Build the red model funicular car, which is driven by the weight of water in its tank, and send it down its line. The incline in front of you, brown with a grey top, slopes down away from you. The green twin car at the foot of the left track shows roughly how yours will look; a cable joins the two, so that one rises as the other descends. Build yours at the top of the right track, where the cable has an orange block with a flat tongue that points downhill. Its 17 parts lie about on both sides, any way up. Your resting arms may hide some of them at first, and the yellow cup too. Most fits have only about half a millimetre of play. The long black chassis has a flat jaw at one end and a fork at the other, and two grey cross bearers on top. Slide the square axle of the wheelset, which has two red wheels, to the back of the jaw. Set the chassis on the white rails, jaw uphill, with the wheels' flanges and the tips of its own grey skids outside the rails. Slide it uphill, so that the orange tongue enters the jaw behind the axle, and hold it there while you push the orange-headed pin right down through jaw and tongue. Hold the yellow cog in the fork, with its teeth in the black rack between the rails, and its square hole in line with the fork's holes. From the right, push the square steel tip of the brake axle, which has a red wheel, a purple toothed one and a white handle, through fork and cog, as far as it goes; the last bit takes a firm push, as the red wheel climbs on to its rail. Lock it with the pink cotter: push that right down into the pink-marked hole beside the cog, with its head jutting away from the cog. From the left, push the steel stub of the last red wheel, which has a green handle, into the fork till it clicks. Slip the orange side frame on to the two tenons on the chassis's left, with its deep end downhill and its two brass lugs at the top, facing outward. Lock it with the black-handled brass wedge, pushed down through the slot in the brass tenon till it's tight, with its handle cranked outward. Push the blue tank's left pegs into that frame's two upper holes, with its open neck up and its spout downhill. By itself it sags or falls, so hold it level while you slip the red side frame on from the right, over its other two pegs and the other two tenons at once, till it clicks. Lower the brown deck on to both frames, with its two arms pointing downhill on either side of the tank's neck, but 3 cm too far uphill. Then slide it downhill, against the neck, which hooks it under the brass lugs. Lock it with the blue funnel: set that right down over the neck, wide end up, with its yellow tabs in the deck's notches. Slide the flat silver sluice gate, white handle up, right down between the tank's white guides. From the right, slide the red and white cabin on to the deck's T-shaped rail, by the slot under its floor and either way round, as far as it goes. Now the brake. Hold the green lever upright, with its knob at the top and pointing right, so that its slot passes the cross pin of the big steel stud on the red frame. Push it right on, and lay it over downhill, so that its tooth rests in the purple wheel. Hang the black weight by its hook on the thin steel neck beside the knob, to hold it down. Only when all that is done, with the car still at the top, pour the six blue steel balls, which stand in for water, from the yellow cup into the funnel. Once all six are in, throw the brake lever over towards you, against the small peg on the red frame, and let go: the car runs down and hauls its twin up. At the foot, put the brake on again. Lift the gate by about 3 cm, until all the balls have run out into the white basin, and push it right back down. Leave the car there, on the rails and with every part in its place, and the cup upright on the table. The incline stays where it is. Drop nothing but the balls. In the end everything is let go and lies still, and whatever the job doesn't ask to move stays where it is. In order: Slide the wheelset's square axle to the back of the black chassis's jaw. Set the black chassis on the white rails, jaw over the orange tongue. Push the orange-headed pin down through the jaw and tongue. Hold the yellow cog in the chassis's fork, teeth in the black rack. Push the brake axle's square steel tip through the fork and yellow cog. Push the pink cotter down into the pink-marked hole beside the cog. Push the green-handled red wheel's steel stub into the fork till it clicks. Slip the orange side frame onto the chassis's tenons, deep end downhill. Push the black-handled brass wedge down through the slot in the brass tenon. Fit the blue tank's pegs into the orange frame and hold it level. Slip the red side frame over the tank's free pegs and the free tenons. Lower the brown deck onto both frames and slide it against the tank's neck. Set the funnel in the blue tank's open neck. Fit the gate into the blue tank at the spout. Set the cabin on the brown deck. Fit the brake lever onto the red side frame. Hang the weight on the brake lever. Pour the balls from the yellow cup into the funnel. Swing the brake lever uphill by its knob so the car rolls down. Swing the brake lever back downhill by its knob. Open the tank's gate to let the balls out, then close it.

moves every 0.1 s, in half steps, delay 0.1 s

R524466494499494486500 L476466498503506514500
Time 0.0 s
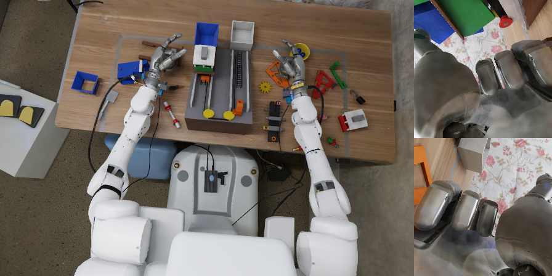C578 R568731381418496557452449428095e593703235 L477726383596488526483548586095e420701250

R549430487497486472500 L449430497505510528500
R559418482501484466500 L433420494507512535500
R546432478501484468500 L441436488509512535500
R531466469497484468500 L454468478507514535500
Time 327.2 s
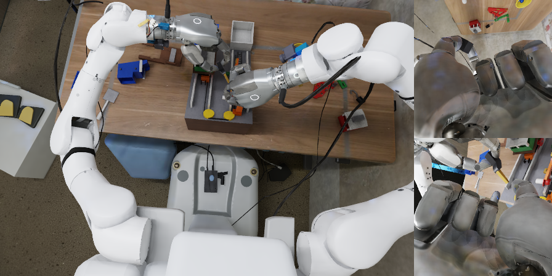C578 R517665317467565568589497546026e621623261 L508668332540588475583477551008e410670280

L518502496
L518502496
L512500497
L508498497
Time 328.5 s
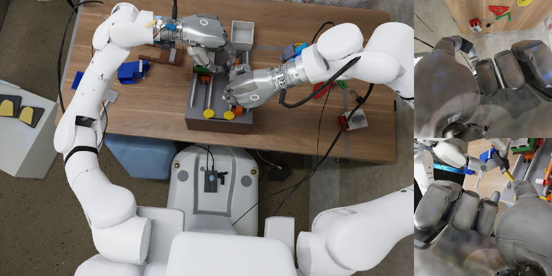C578 R517666318467565568589497546026e621622261 L512668331540588474583477551008e411671281

R494518519
R495516515498498498500
R497514512500498498500
R495514513500498496500
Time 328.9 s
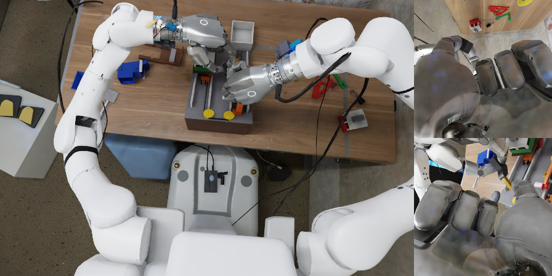C578 R516668321466566568588495548026e619622264 L512668331540588474583477551008e411671281

R495512511
R497508508498498498500
R499508508
R499510510e496492502
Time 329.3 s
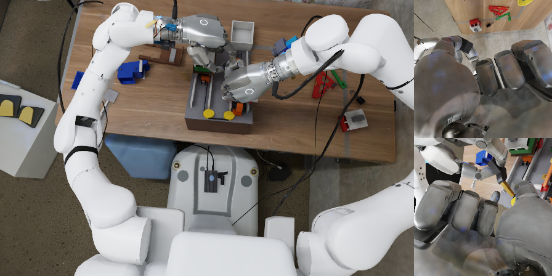C578 R515670322466566567587494550026e618622266 L512668331540588474583477551008e411671281

R499508508e498490500
R500504504
hold
hold
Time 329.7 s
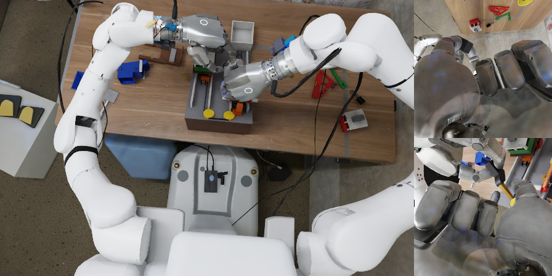C578 R515671323466567566587495550026e617621266 L512668331540588474583477551008e411671281

hold
R500500502502500500473
R500500502500500500473
R500500502500500500494
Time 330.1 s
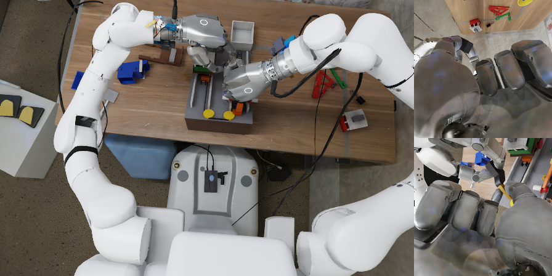C578 R515671323466567567587494549006e617621266 L512668331540588474583477551008e411671281

hold
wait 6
L500500500500502500516
L500500500500502500516
L500500500500500500510
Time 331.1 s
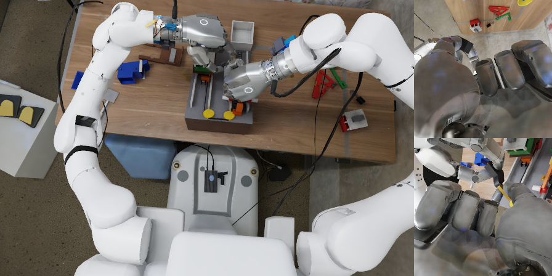C578 R515671323466566567587494550003e617621266 L512668331540588474583477550017e411671282

hold
hold
hold
L496502502
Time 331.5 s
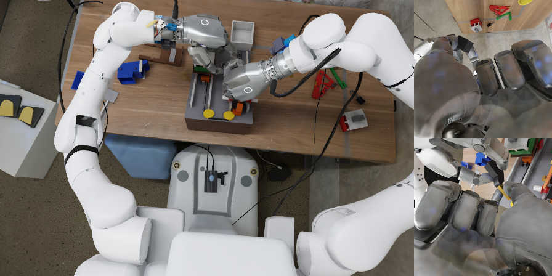C578 R515671323466566567587494550003e617621266 L512668331540588474583477550018e412671282

hold
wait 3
L491480507
L481460512
L476446518
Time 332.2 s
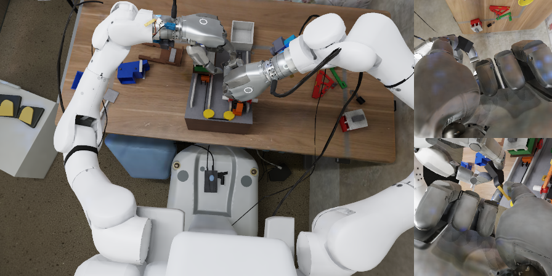C578 R515671323466567567587494550003e617621266 L510665332540588473583477550018e411669282

L476444518
L485464513
L495484507e495480507
Le494488503
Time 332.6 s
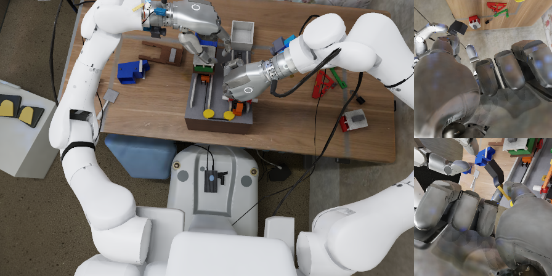C578 R515671323466567567587494550003e617621266 L507658334540588474583477550018e411666284

hold
hold
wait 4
L472490503502502500500
L444480503506502499500
